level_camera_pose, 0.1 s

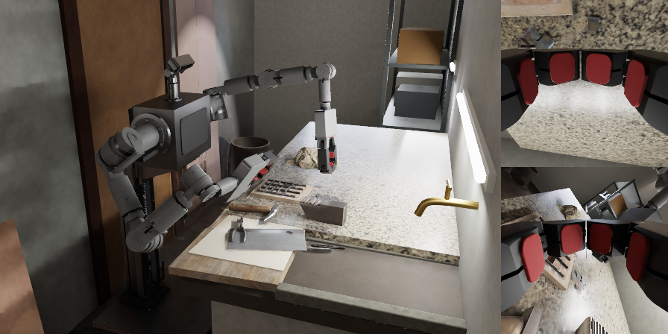R 73 637 1764, 46 10 88, 54 -82 -19, 1. L 337 738 1907, 7 98 -20, 46 15 87, 0. Camera 798, 0 34 94, 100 0 0
R518659691546510588554418481001 L584685727507598480546515587000

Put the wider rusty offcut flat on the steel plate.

R519660688547511588556420480000 L584687726507598480547515587000
